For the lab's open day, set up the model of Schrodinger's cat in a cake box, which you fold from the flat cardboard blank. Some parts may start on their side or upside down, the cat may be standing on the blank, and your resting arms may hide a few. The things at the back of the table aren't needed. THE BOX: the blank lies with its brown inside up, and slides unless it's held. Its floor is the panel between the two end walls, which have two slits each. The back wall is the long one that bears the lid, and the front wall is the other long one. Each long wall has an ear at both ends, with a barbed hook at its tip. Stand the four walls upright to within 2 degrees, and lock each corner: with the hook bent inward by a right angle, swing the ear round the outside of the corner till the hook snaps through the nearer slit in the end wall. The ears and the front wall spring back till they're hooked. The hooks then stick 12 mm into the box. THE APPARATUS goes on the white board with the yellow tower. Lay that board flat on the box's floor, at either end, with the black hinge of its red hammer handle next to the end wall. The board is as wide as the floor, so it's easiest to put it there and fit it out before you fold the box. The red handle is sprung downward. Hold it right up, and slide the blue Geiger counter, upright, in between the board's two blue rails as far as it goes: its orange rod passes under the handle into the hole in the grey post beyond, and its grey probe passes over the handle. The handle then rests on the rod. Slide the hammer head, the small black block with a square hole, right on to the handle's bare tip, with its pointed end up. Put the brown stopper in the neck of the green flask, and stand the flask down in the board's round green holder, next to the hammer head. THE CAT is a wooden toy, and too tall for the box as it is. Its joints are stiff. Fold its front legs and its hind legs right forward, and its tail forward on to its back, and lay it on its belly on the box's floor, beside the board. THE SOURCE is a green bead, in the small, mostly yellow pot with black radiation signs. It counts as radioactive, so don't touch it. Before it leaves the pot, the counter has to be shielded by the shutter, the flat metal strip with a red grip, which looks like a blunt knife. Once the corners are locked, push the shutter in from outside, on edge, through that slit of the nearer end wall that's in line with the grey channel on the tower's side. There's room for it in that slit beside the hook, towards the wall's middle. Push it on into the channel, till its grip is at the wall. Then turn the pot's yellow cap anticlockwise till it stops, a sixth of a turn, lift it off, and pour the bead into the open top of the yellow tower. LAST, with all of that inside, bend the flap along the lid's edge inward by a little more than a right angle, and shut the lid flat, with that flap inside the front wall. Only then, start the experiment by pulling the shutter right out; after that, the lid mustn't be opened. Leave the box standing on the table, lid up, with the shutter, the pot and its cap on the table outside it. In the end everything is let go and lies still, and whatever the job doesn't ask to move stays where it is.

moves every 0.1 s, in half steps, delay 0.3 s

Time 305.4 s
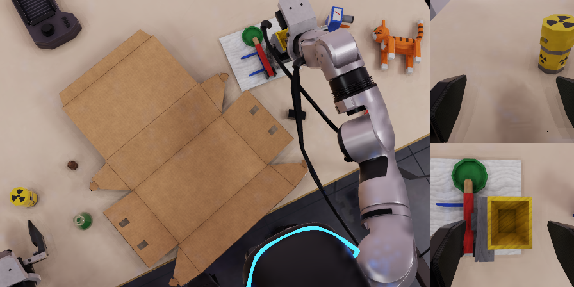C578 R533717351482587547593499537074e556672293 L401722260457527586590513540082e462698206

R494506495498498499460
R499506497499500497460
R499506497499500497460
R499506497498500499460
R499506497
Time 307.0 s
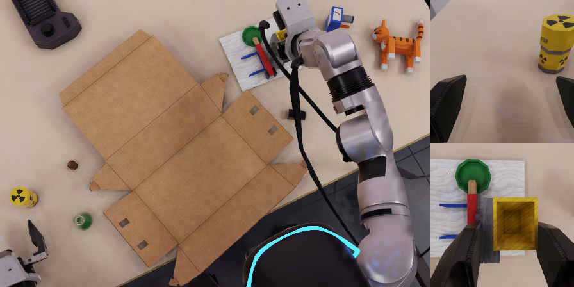C578 R532717351482587546593500537044e555671293 L401722260457527586590513540082e462698206

R472406474503462504490
R468422465501458503490
R470438464501456503490
R469442463501456503490
R469448463501454503490
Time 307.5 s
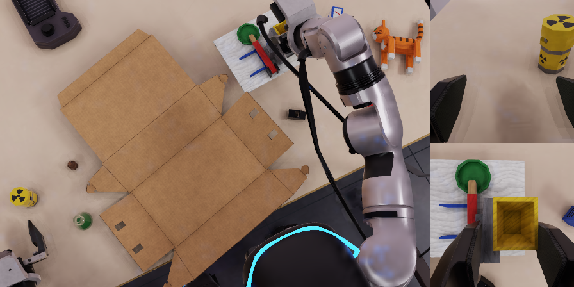C578 R529701347476588542586499552044e556663294 L401722260457527586590513540082e462698206

R469454463501454503490
R468460465501456503490
R470464466501456503490
R472468465501456503490
R474470466501456503490
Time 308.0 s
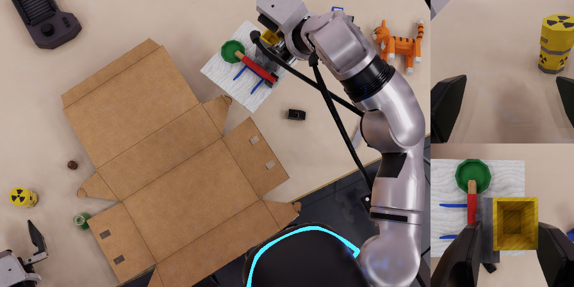C578 R522691338463588531563499578044e560656293 L401722260457527586590513540082e462698206

R470474464500456504490
R470476466502456505490
R471480467502458505490
R471482467502458505490
R471486467502456505490
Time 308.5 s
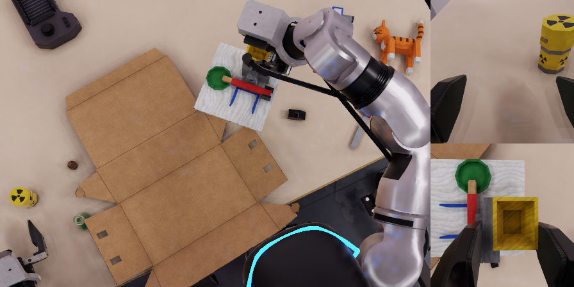C578 R516687330456588515533500594044e561651292 L401722260457527586590513540082e462698206

R471490467502456505490
R470494466502456505490
R468500465500456504490
R467508462500454504490
R467510462500456504490
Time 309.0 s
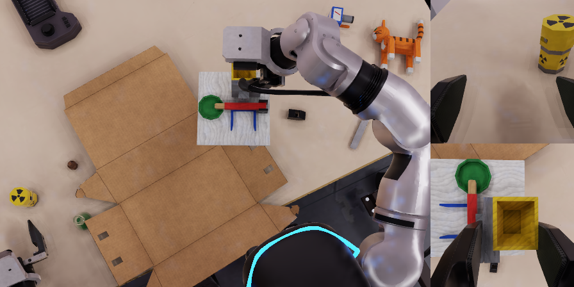C578 R510687321453588500500500600044e561651292 L401722260457527586590513540082e462698206

R469514463499456506490
R467518462499454506490
R468526465499456506490
R468528465500456504490
R472534469500460504490
